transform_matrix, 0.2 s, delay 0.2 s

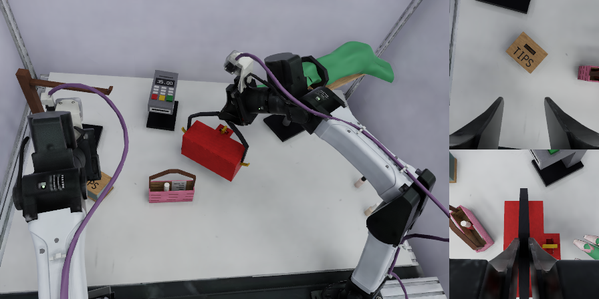R 408 33 269, 49 68 -54, 81 -59 -2, 12. L 272 353 242, 75 10 -65, 14 -99 1, 46. Camera -118 200 859, 56 -21 -80, -11 -98 18
right matrix: 0.333 0.807 0.488 0.408 0.428 -0.590 0.685 0.033 0.840 -0.019 -0.541 0.269; gripper: 0.012
left matrix: 0.641 0.142 0.754 0.272 0.099 -0.990 0.102 0.353 0.761 0.009 -0.649 0.242; gripper: 0.046

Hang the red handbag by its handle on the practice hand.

right matrix: 0.323 0.779 0.537 0.424 0.398 -0.627 0.669 0.034 0.858 -0.002 -0.513 0.286; gripper: 0.000
left matrix: 0.642 0.142 0.753 0.271 0.100 -0.990 0.102 0.353 0.760 0.009 -0.650 0.242
